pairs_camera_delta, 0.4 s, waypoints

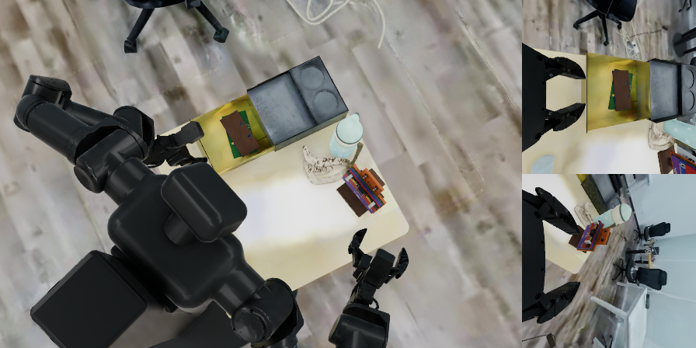R 338 175 1777, 39 -59 71, 88 46 -10, 105. L -192 -73 1989, 43 -3 90, 44 88 -18, 60. Camera 1981, 0 -20 -98

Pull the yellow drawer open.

R: position x=-31 y=-37 z=+22 rotation rx=+4.4 ry=+4.1 rz=+7.5 | L: position x=-3 y=+0 z=-14 rotation rx=-0.2 ry=-0.2 rz=+0.0 grip=+20
